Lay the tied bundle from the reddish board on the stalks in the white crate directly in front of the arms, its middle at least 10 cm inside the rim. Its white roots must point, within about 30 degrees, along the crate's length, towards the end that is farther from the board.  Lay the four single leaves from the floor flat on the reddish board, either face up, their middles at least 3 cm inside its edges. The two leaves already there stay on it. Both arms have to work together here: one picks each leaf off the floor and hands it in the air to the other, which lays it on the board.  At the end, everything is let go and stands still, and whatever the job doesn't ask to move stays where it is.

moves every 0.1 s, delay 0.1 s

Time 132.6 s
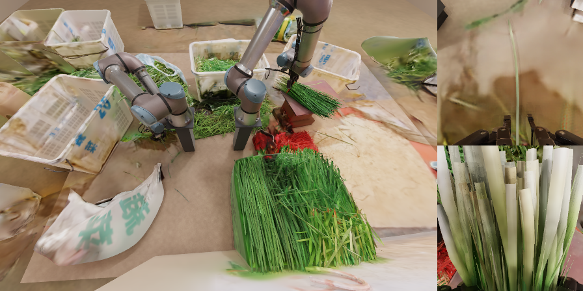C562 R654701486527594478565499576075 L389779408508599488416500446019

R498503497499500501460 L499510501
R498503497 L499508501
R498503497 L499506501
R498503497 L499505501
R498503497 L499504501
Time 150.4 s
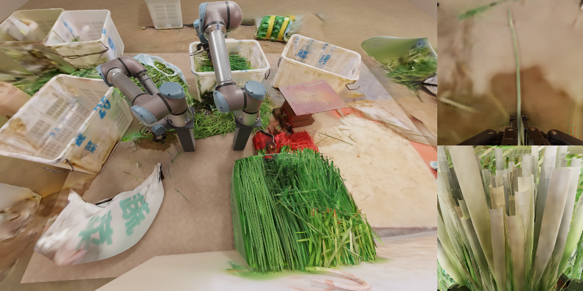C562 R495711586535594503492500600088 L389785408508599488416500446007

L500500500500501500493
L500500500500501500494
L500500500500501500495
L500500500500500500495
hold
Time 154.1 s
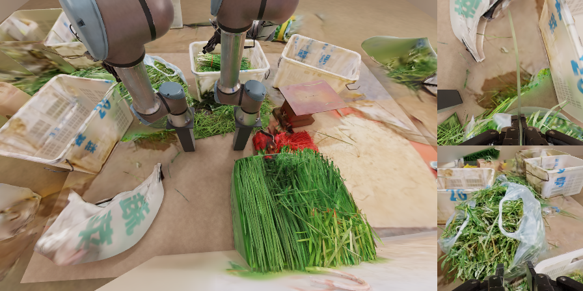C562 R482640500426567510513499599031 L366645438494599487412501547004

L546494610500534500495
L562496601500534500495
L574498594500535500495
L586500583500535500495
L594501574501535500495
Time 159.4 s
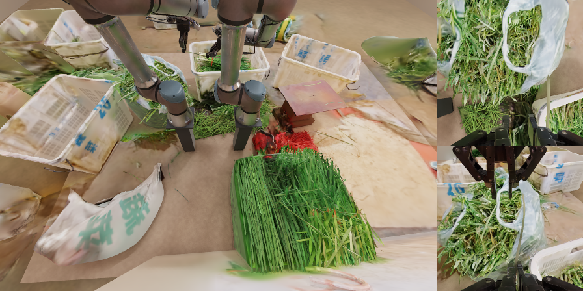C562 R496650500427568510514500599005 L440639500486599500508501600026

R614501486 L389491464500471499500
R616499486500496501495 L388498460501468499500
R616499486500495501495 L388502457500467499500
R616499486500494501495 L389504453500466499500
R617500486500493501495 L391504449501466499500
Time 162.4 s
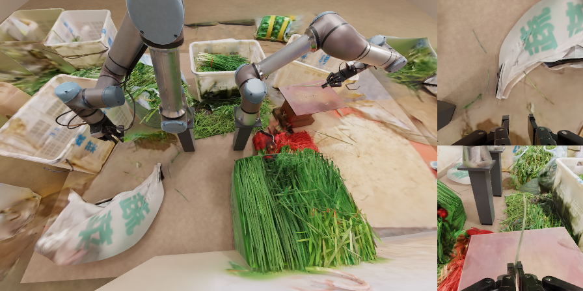C562 R698681466427567487482500598005 L376680345504600493409500459026

R542570488 L505618485501466501500
R526563493 L504620492500466501500
R515555495 L504620497500466501500
R507543497 L505621498500473500500
R504533498 L506621499500480500500
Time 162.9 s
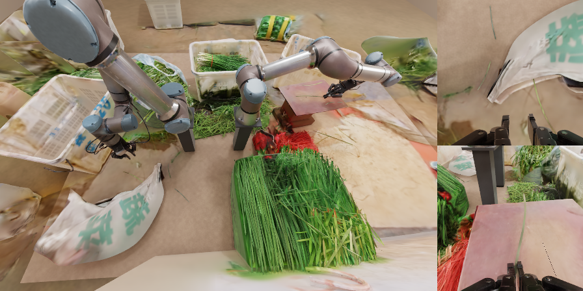C562 R708700463427567487482500598005 L377716341505600495429500430026

R502523499 L514618492500487500500
R501516499 L523616486500493500500
R500510500 L541604473500496500500
R500507500 L556593463
R500504500 L572574452
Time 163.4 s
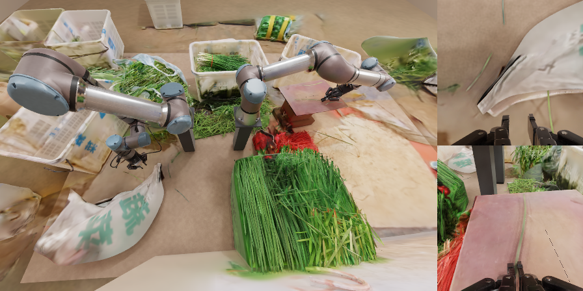C562 R708705463427567487482500598005 L383750337506600495437500422026

R500503500 L583558445
L591545440
L595537437
L597532435
L598530434
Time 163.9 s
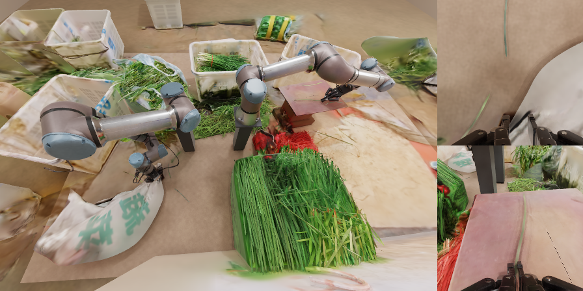C562 R708706463427567487482500598005 L408766319506600495437500422026

L596528436
L593527438
L587525443
L581523447
L564518458
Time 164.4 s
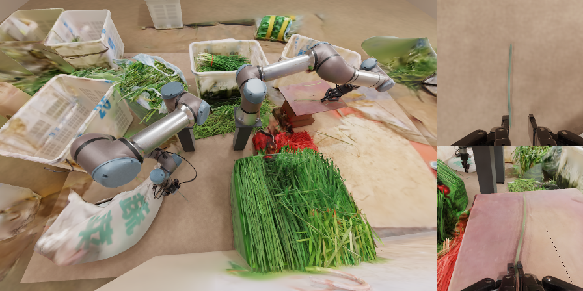C562 R708706463427567487482500598005 L436774300506600495437500422026

L549514468
L531509480
L519505488
L510503494
L505502497
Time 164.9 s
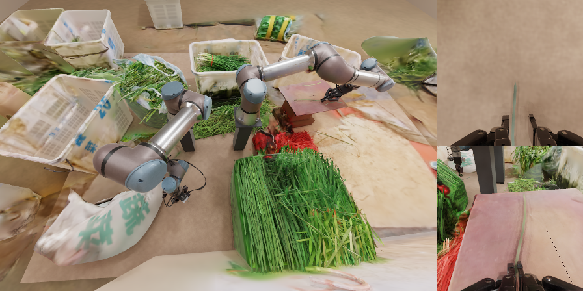C562 R708706463427567487482500598005 L447777293506600495437500422026

L502501499
hold
hold
hold
R500499500500500500515 L501504500
R500499500501500500515 L501507501500501500500
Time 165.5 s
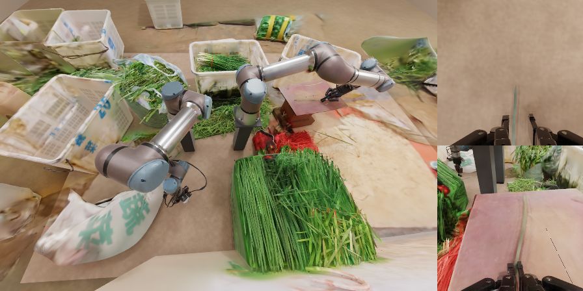C562 R708706463427567487482500598005 L448777292506600495437500422026

R500499500501500500515 L501512501500502500494
R500499500501500500515 L501516501500503500494
R498488501 L501518501500503501491
R496477502 L501518501500503501491
R491457504 L500516501500502500494
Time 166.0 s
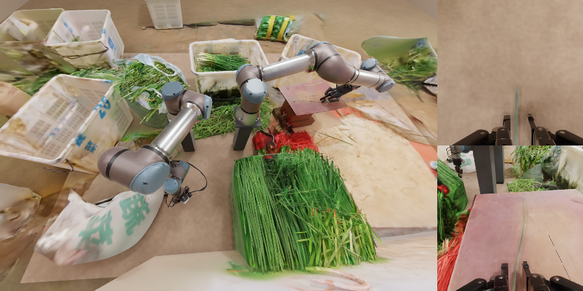C562 R708705463427567487482499598020 L448781293506600495435500424020

R486440506 L500514501
R485435507 L500511500
R485435507 L500508500
R488452505 L499506500
R492469504 L499504500
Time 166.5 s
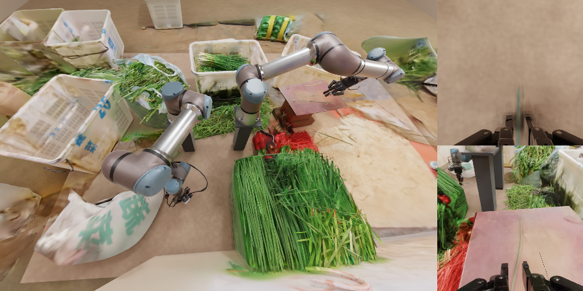C562 R704688464427567488483499598020 L449785293506600496435500424017

R495483503 L499502500
R497492502
R498496501
R499498501
hold
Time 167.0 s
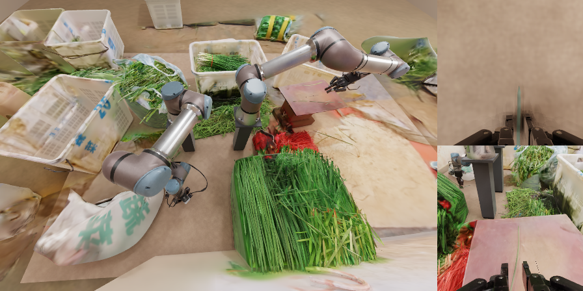C562 R703684465427567488482499598020 L449786293506600495435500424017

hold
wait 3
L500500500500500500491
L500500500500500500491
L500500500500500500488
L500500500500500500488
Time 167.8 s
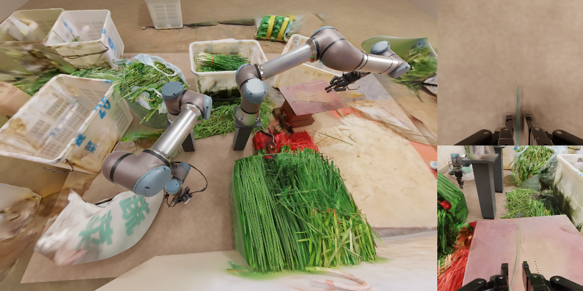C562 R703683465427567487482499598020 L448786293506600495435500424010

L500500500500500500490
L500500500500500500494
L500500500500500500493
L500500500500501500494
L500500500500501500495
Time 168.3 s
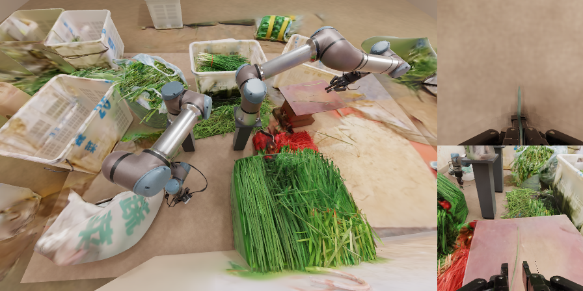C562 R703683465427567487482499598020 L448786293506600495435500424005

L500500500500501500495
hold
hold
hold
R489495502 L500488500
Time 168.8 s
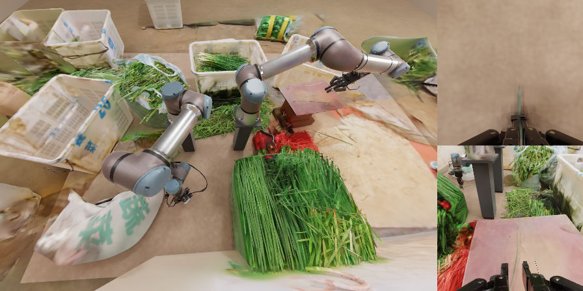C562 R703684465427567487482499598020 L448786293506600495434500425005

R479491504499501500500 L500477500
R453480509500502499500 L500448499
R431468515500504499500 L500423499
R411462518500505499500 L496403502
R399458520500505499500 L493391506
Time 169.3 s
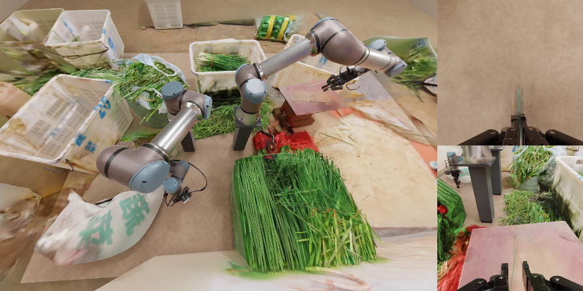C562 R691679467426567489484500599020 L448772293506600495434500425005

R392456521500506499500 L484387513
R389455522500506499500 L477386520
R388456522500506500500 L465391529
R387456522500506500500 L457396536
R386458522500506500500 L446404544
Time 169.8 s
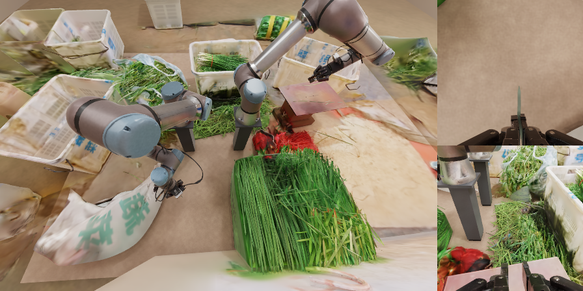C562 R659666473426567493490500600020 L441738298506600495434500425005

R386460521500506500500 L439411549
R385462521500506499500 L433418554
R385465521500506499500 L430422557
R384467520500506499505 L428425559500503500495
R384470520500506500505 L428426561500507500495
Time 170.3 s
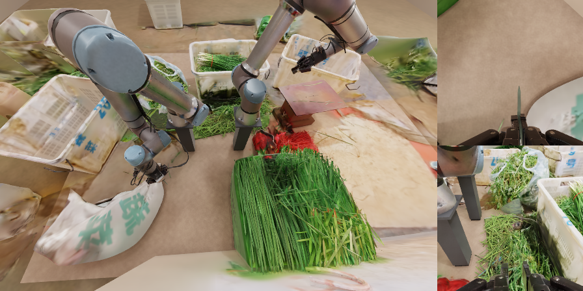C562 R625655480426567497497500600020 L421712313506600495434500425005

R383472519500506500506 L429428565500515500495
R382474519500506500506 L431430568500522500495
R382477519500506500500 L434432574500528500495
R382479518501506500500 L437435579500531500495
R381482518501506500500 L442438585500533500495
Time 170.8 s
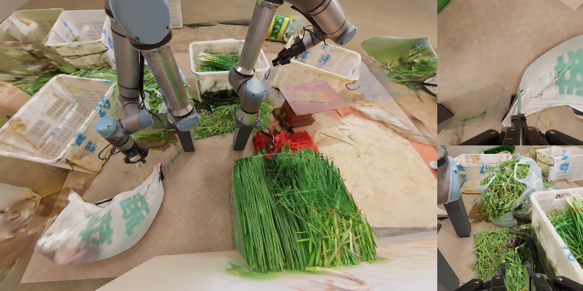C562 R590647486426567502503500600025 L400691333505600494420500440005

R381484517501506500500 L445440589500534500495
R380487517500506500500 L449443593500534500495
R380489516500506500500 L453446597500534500495
R380491516500505500500 L458450601500534500495
R380493515500505500500 L461453604500534500495
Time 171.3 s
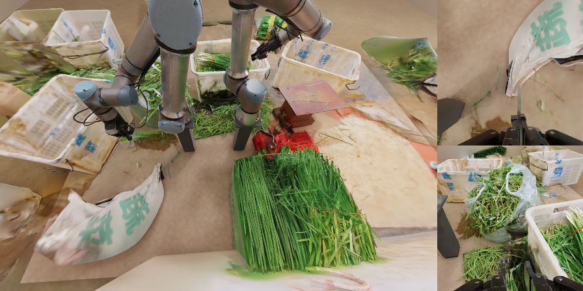C562 R554643491426567507509500600025 L383674360503600493404501472005

R380494515500504500500 L466456608500534500495
R379494514500504500500 L469459610500534500495
R379494514 L474463613500534500495
R379494514 L477465614500534500495
R378494513501501500505 L481468616500534500495
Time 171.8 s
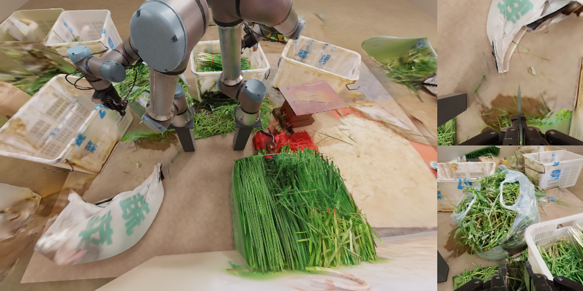C562 R518642497427568509513501599025 L373662393500600492400501508005

R378494513501500501505 L484469617500534500495
R395494510501500501505 L490471618500535500495
R412495508500499501505 L495472619500535500495
R440496504 L505474618500535500495
R462497502 L514475618500535500495
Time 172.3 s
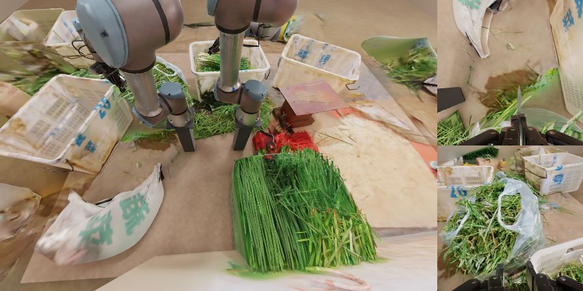C562 R487641500427568510513500599030 L369653428497600493410501543005

R479497501 L528478615500534500495
R490498501 L539480612500534500495
R495498500 L554483605500534500495
R497498500 L565485599500534500495
R499498500 L578489589500535500495
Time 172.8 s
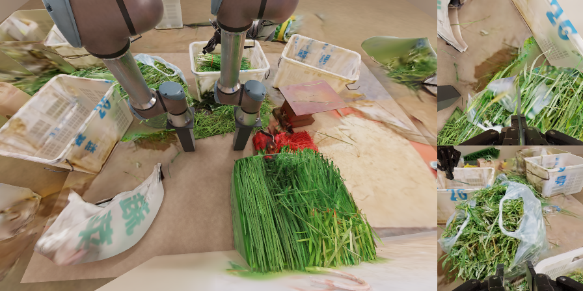C562 R482641500427567509513500599030 L379647461495600494431501572005

L588492581500535500495
L597495571500535500495
L603497562500534500495
L608500553500534500495
L612502546500534500495
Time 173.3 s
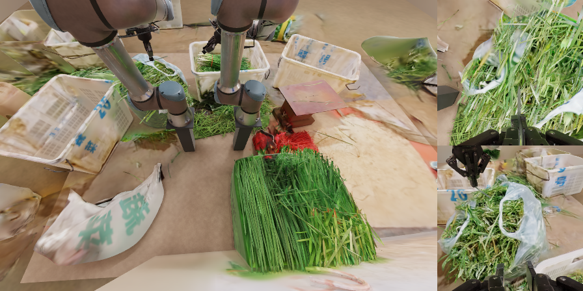C562 R482640500427567509513500599030 L407645484493600496461501592005

L614503541500534500495
L615504538501534500495
L616504536501534500495
L617505535501534500495
L600504530500530500495
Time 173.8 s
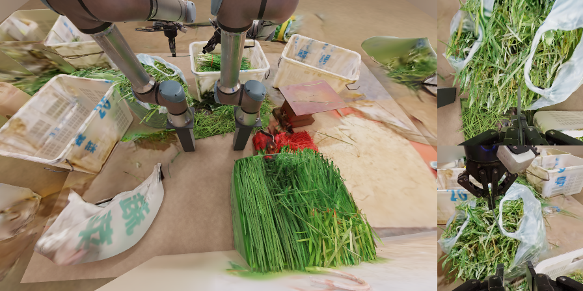C562 R482640501427567509513500599030 L441646496492600499496500600005

L583503525500525500495
L557502516500517500495
L535501510500510500495
L519500506500505500495
L509500503
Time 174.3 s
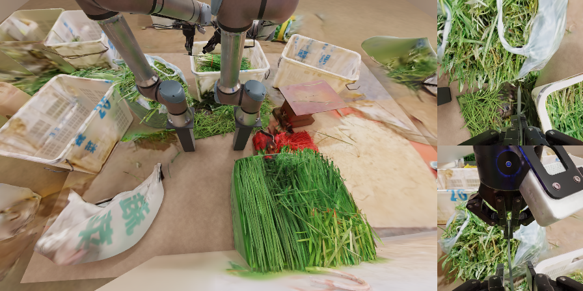C562 R482640501427567509513500599030 L460647502492600501517501599005

L504499502
L502499501
hold
hold
hold
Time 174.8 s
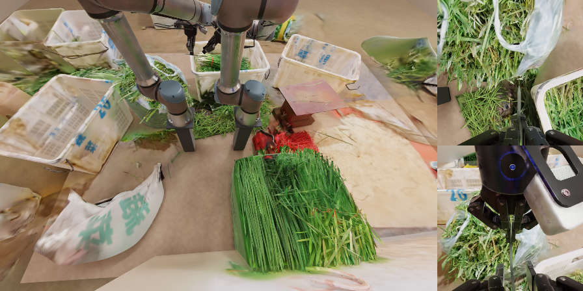C562 R482640501427567509513500599030 L462647502492600501518501598005

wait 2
R492506501
R485511502
R475517503500500500492
R468522504500500500492
R472522503500500500491
R479521502
